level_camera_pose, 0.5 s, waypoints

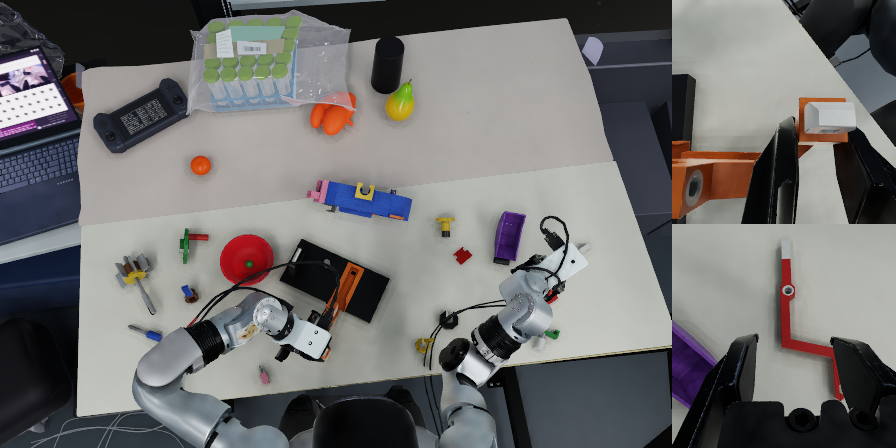R 402 930 261, 60 70 38, 53 1 -85, 43. L -31 961 114, 60 74 -31, -47 1 -88, 18. Camera 1021, -1 93 36, 100 1 0
R600733315560570538553501415043 L492740279560574469453501412018

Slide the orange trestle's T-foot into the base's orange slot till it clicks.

L494743280562572470457499410000
